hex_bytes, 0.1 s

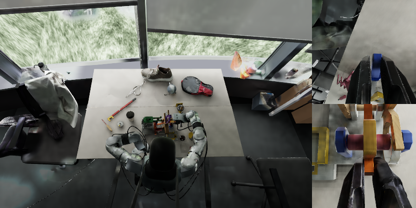R 162 1103 415, -64 77 -3, -6 0 100, 10. L -28 1111 217, 29 96 -4, -40 16 90, 11. Camera 1154, 2 89 46, 100 -2 0

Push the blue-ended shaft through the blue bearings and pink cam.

800800800800800800FFF74C7DC7FD8557B4745FFF
